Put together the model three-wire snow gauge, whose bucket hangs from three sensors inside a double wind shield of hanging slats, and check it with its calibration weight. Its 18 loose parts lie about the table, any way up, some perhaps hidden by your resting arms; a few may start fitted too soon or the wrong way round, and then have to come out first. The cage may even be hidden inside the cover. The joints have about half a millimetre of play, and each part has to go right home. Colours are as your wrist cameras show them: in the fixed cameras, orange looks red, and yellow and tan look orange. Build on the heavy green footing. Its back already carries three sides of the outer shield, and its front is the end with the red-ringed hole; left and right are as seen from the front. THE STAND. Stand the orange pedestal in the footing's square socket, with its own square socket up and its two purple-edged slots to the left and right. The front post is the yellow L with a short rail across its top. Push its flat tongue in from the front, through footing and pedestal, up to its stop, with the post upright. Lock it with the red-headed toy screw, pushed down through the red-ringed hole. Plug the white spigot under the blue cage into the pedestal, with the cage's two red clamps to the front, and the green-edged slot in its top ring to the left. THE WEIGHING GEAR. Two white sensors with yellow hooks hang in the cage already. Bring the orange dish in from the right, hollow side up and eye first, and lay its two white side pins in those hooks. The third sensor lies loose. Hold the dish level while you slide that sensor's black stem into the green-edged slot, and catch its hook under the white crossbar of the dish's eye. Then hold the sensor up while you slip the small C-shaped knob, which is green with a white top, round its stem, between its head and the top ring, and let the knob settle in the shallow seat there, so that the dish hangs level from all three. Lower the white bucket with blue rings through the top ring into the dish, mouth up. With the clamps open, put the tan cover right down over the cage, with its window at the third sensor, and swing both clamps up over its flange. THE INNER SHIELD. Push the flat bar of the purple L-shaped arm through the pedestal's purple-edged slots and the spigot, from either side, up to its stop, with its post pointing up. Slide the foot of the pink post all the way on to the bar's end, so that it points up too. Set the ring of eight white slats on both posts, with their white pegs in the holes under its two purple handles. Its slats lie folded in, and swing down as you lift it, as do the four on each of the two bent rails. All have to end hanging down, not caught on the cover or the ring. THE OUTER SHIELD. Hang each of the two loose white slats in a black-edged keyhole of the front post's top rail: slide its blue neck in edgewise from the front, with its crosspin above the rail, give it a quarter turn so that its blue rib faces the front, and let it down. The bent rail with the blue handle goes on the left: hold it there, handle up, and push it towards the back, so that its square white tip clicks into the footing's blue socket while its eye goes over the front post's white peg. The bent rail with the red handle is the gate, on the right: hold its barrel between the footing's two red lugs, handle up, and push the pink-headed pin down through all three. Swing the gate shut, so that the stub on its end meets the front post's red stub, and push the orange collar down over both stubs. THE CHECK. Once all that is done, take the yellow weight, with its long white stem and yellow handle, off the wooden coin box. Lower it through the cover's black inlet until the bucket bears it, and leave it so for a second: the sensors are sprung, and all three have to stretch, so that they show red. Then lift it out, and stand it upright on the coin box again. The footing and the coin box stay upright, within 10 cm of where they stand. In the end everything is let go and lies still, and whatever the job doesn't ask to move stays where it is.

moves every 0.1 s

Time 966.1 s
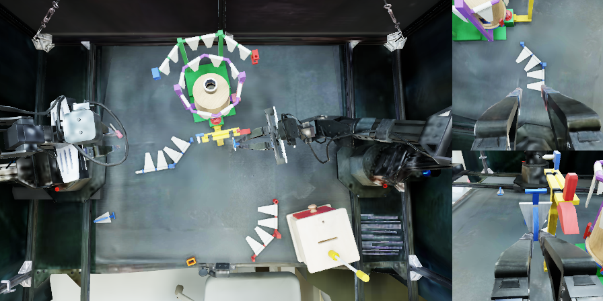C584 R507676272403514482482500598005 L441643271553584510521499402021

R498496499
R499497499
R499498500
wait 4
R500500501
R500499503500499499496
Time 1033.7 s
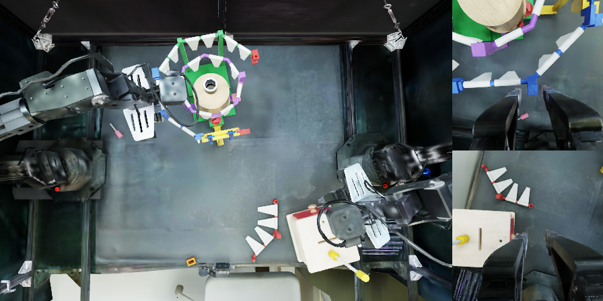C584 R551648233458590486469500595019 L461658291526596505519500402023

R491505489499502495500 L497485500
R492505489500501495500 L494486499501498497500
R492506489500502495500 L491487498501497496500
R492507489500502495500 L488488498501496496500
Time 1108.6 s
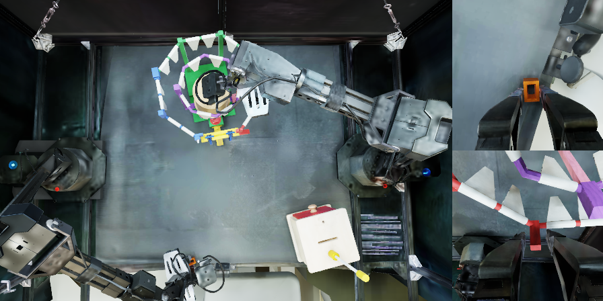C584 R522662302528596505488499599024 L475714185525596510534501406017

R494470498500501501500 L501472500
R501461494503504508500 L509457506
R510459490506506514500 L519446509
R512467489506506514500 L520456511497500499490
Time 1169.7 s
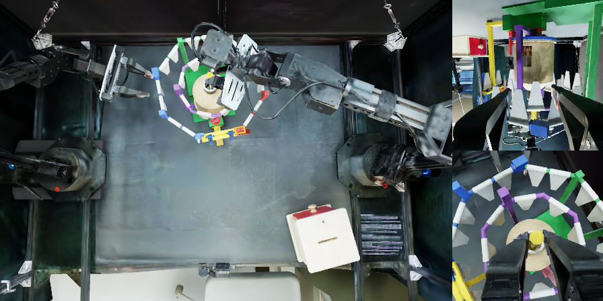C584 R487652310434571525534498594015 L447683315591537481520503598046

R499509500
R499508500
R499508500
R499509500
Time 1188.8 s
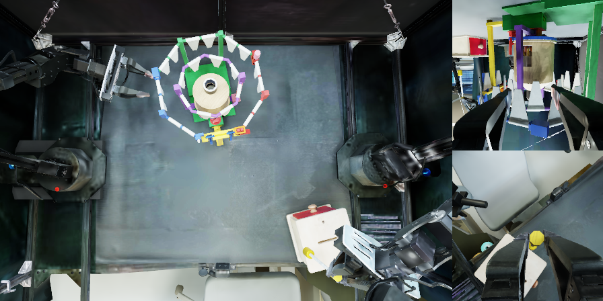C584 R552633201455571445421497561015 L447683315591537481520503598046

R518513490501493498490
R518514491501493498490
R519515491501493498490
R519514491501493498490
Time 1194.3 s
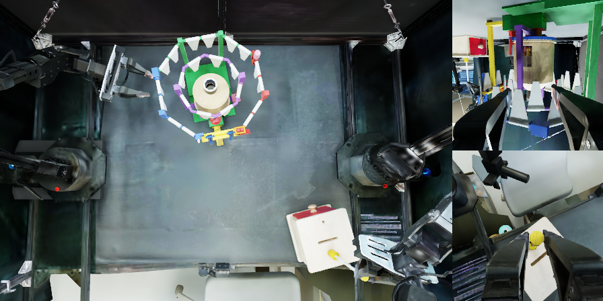C584 R574649195472572436408499539015 L447683315591537481520503598046

R500502500
R500503500
R500504500
R500500500
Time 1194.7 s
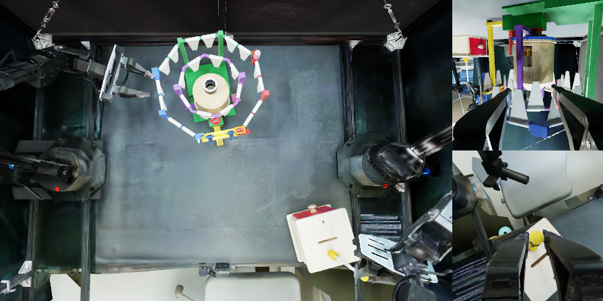C584 R574649195471571436408499539015 L447683315591537481520503598046

R500500500
hold
R500499500
R500498500
hold
R499498500
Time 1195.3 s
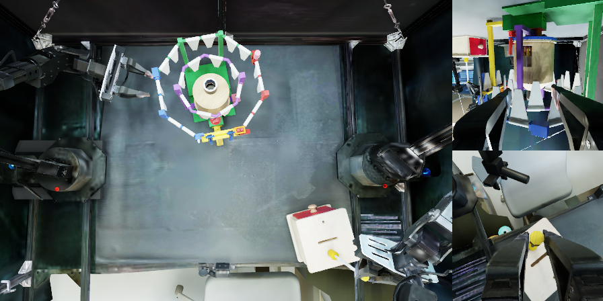C584 R574649195471571436408498539015 L447683315591537481520503598046

R499498500499500500514
R499498500499500500508
R499498500499501500505
R498498500
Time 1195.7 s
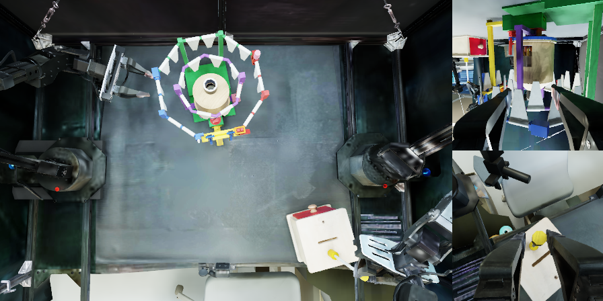C584 R574649194472571436408499539023 L447683315591537481520503598046

R498498500
R498498500
R498498500
R498499500
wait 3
R500500500500500500517
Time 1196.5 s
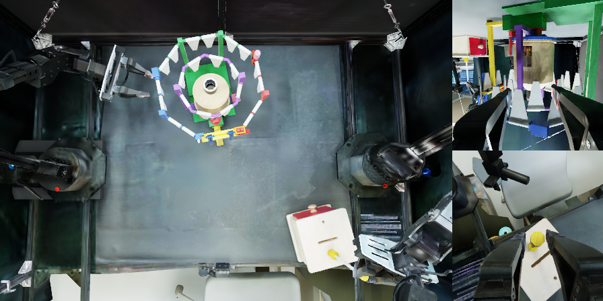C584 R574649194471571435408499539023 L447683315591537481520503598046

R500500500500500500517
R500500500500500500510
hold
hold
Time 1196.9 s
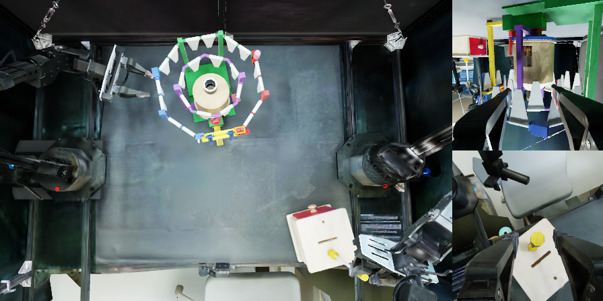C584 R574649194471571435408499539040 L447683315591537481520503598046

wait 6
R504490509 L498493489505506501505
R508480518 L496486479511511501505
R506480520500502499500 L496485478512512501505
R503486518501503499500 L497488480509510500500
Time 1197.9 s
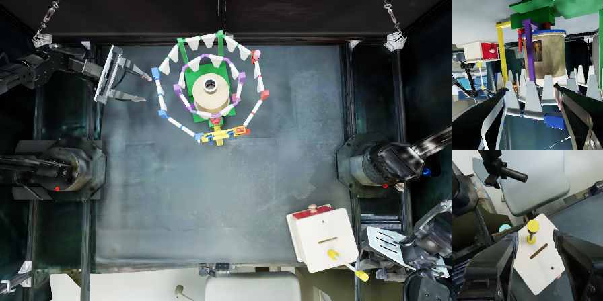C584 R575643200471571436409499541040 L446679310588540476529494596052

R500490515502504498500 L497492482507509500500
R500491515502504498500 L497493483507509500500
R499493514502505498500 L497494485506508501500
R496497513502507497506 L497494485507508501500
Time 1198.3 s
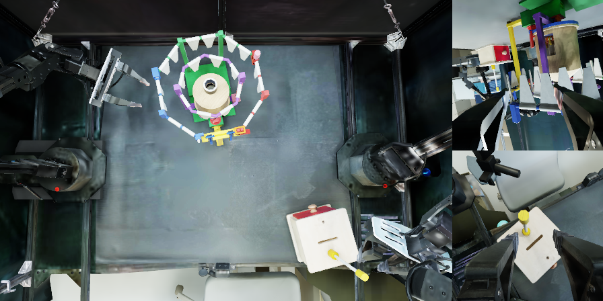C584 R574641205468573440411500546041 L444676306586543471537487592053

R494501512502508497506 L496493483508508501500
R491502513503509497500 L495493483508509501500
R491503513504509497500 L495493483508509501500
R491503514504510497505 L494494483508509501500
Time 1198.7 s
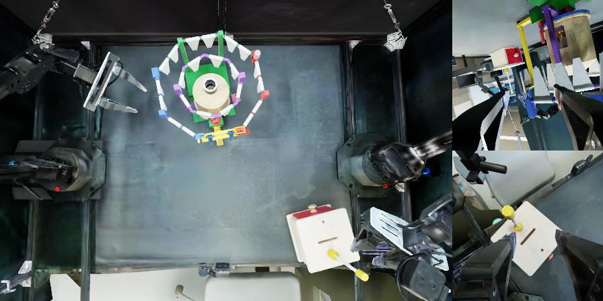C584 R570641209464576446417500556046 L443674301582547468546479586053

R490504514504510497505 L494495483508510501500
R490504514503510497500 L494496483508510501500
R490504514503510497500 L494496484508509501500
R491503514503510496500 L494497485509509501505
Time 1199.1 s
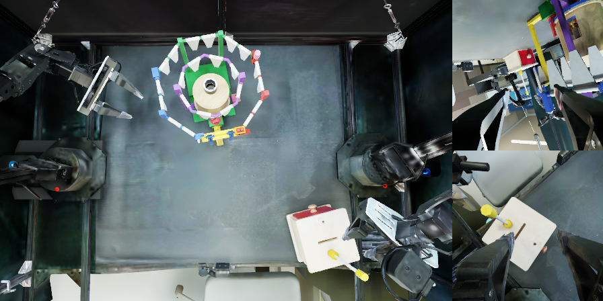C584 R567642213460578452424501565049 L441672297578551465554473580053

R492503514503510497500 L494498486508509502505
R491502515503511497500 L495499487508509502500
R492502514503510497500 L495499488508509502500
R492502515503510497507 L496499489509509501500
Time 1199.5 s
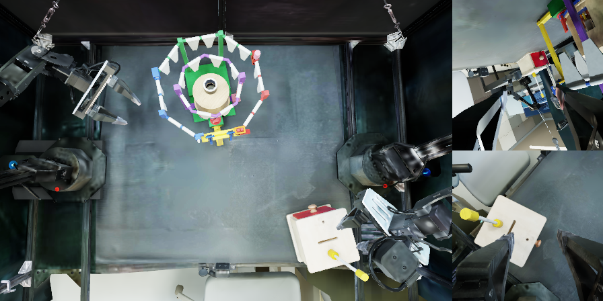C584 R563642219457582461434501575051 L439671292573557462563466570057

R492502516503510498507 L496498490509509501500
R492502516503511498500 L496499490509509501500
R493501515503510498500 L496499491508509501500
R494502515503510498500 L497499492509509502500
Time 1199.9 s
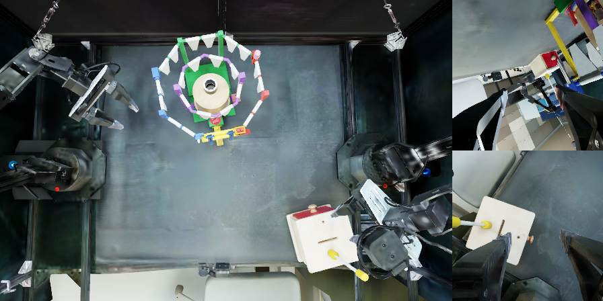C584 R560642224454583469444500583056 L437671289568562461570462561057

R493501516503511498500 L497499493509509502500
R493501517503511498500 L498499495510510501500
R494501515503510498500 L498498497509509501500
R496501510502507498500 L498498495512511501500
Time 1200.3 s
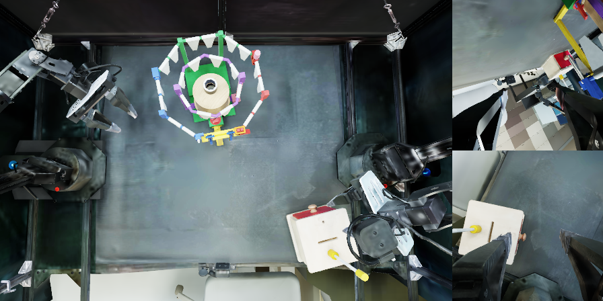C584 R557643229452585477455498589056 L436671286562567460577458549057

R499501505501503499500 L498498494515514501500
R500501502 L498498494517516501500
L498498496518517502500
L499497498518516501500
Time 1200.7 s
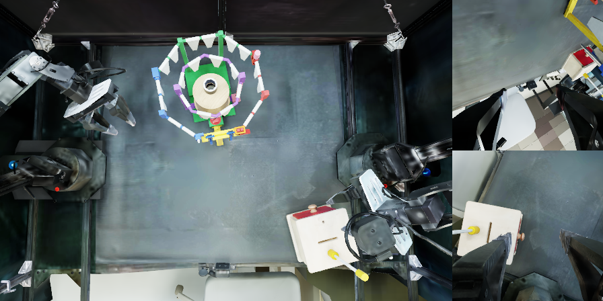C584 R557642230452585478456498590056 L435670283553576462585454526057

L499496499519516501500
L499495501519516500500
L500494502518517500500
L501493503518516500500
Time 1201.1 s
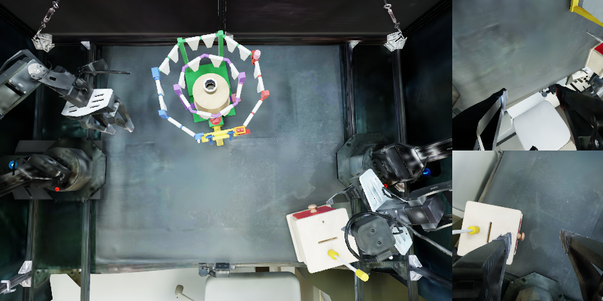C584 R557643230453585478456498590056 L434669282545584469588453500057

L501492504518516499500
L501491504519517499500
L501490505519516499500
L503488505519516498500
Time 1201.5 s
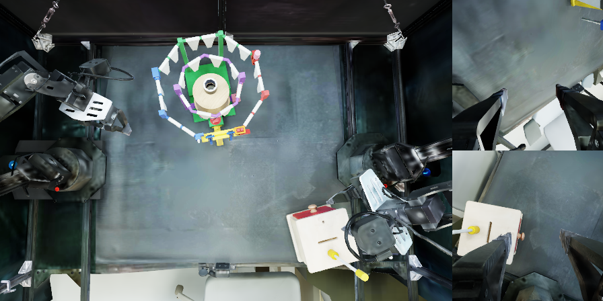C584 R557643230453585479456498590056 L433666282540589479586456473057

L503488506518516498500
L503486506518516498500
L504485507519515498500
L505483507519516497500
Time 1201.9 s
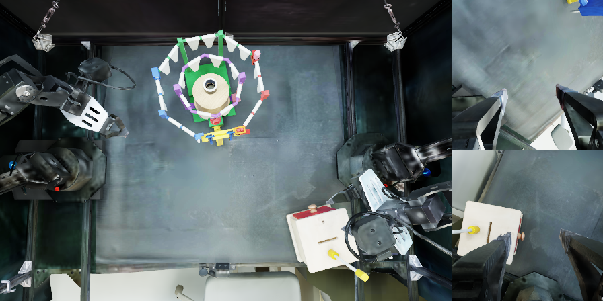C584 R557643230453585479456498590056 L433663282538592488579462453057

L505482507519516497500
L505482507519515497500
L506481507518514496500
L506485506513510497500
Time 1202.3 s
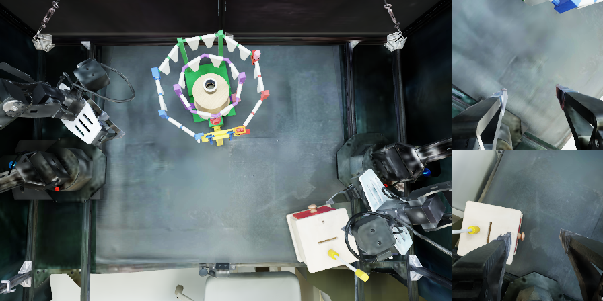C584 R557643230453585479456498590056 L434657283539592501567473431057

L506485506512509497500
L506485506512509497500
L506484506512509497500
L506487505509507498500
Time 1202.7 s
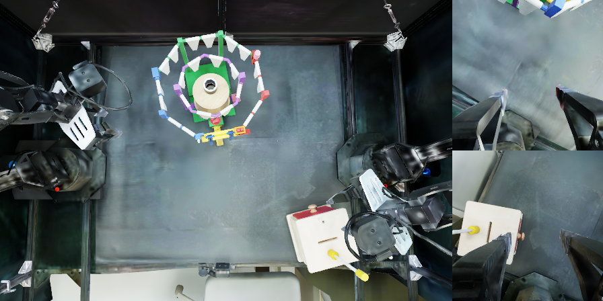C584 R557643230453585479456498590056 L434654283541591507560479423057

L506487505509506498500
L506487505509506497500
L506487505508507497500
L506488505508506497500
